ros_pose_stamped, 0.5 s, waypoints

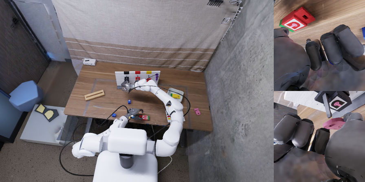R 645 92 171, 70 8 -71, 11 -99 -1, 39, tips -24 -140 237, -22 -185 237, -4 -138 138, 19 -142 130, 32 -145 124. L 389 -70 63, 1 -50 -87, 100 1 1, 51, tips -54 138 231, -52 197 232, -18 138 131, 4 142 127, 23 145 123. Camera -184 -41 1394, 54 2 -84, 7 -100 2
right_pose: {position: {x: 0.6446, y: 0.0919, z: 0.1706}, orientation: {x: -0.924, y: -0.049, z: -0.378, w: 0.023}}
right_gripper: {position: 0.0394}
right_thumb: {thumb_x: -0.0241, thumb_y: -0.1397, thumb_z: 0.2374}
right_index: {index_x: -0.0216, index_y: -0.1851, index_z: 0.2373}
right_middle: {middle_x: -0.0041, middle_y: -0.1380, middle_z: 0.1383}
right_ring: {ring_x: 0.0186, ring_y: -0.1419, ring_z: 0.1300}
right_little: {little_x: 0.0324, little_y: -0.1451, little_z: 0.1240}
left_pose: {position: {x: 0.3890, y: -0.0704, z: 0.0627}, orientation: {x: 0.681, y: 0.686, z: -0.179, w: 0.184}}
left_gripper: {position: 0.0515}
left_thumb: {thumb_x: -0.0537, thumb_y: 0.1377, thumb_z: 0.2311}
left_index: {index_x: -0.0516, index_y: 0.1973, index_z: 0.2317}
left_middle: {middle_x: -0.0184, middle_y: 0.1383, middle_z: 0.1307}
left_ring: {ring_x: 0.0042, ring_y: 0.1422, ring_z: 0.1273}
left_little: {little_x: 0.0225, little_y: 0.1445, little_z: 0.1231}

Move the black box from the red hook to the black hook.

right_pose: {position: {x: 0.6491, y: 0.0919, z: 0.1721}, orientation: {x: -0.923, y: -0.050, z: -0.380, w: 0.023}}
right_gripper: {position: 0.0000}
left_gripper: {position: 0.0544}
left_little: {little_x: 0.0225, little_y: 0.1446, little_z: 0.1230}
